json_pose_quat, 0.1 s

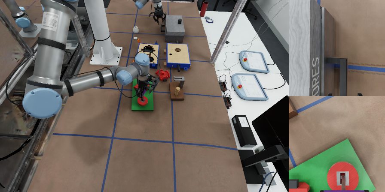R 381 -527 139, 0 0 -100, -40 -92 0, 65. L 503 420 116, 24 0 -97, -97 -2 -24, 42. Camera 421 -1147 986, -3 58 -82, 100 6 1
{"right": {"position": [0.381, -0.527, 0.139], "rotation": [0.000, -0.979, 0.205, -0.001], "gripper": 0.065}, "left": {"position": [0.503, 0.420, 0.116], "rotation": [0.085, -0.711, 0.693, -0.085], "gripper": 0.042}}

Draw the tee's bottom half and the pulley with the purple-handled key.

{"right": {"position": [0.381, -0.527, 0.135], "rotation": [0.001, -0.979, 0.206, -0.002], "gripper": 0.024}}
